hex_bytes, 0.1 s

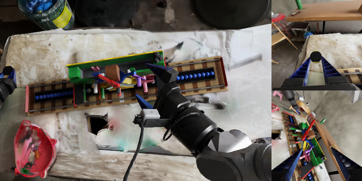R -97 676 215, -71 21 67, 38 -69 61, 103. L -607 797 314, -8 55 83, 100 4 7, 39. Camera 855, -16 95 27, 99 17 0

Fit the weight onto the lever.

8008008008008008000008A68C38047A981698BFF2
